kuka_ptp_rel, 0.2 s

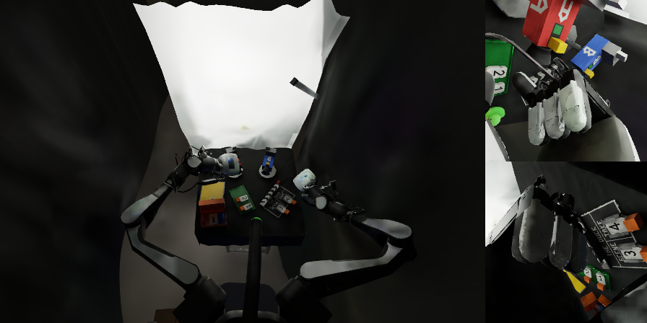R joints -35 -39 45 -127 -17 44, 424 -270 91, 0 1 -100, -92 -40 0, 97, tips 26 133 65, 32 7 74, 21 72 4, 37 72 -9, 51 70 -22. L joints 4 -62 76 122 -43 -30, 476 112 145, -23 2 -97, 23 -97 -8, 25, tips 27 -98 81, 26 -47 83, 14 -73 20, 29 -74 7, 44 -78 -6. Camera -118 18 1182, 54 2 -84, 1 -100 -1

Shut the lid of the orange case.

L: PTP_REL {A1 3.24, A2 -0.25, A3 5.33, A4 -6.82, A5 -8.04, A6 0.74}
L: GRIP(30.9)
